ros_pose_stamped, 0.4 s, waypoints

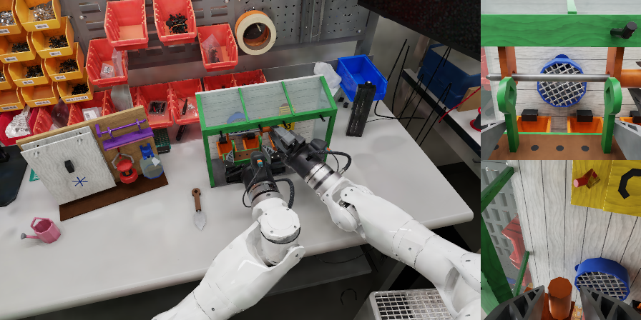R 655 -103 173, 76 59 28, 32 4 -95, 26. L 609 -37 149, 98 12 -14, 12 -99 0, 77. Camera -8 10 774, 69 -3 -73, -8 -100 -3
right_pose: {position: {x: 0.6546, y: -0.1032, z: 0.1728}, orientation: {x: -0.559, y: 0.218, z: -0.408, w: 0.688}}
right_gripper: {position: 0.0265}
left_pose: {position: {x: 0.6093, y: -0.0373, z: 0.1486}, orientation: {x: -0.753, y: -0.046, z: -0.655, w: 0.038}}
left_gripper: {position: 0.0768}

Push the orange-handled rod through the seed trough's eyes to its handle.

right_pose: {position: {x: 0.6586, y: -0.0998, z: 0.1746}, orientation: {x: -0.559, y: 0.217, z: -0.408, w: 0.688}}
right_gripper: {position: 0.0255}
left_pose: {position: {x: 0.6091, y: -0.0367, z: 0.1496}, orientation: {x: -0.753, y: -0.047, z: -0.655, w: 0.037}}
left_gripper: {position: 0.0363}
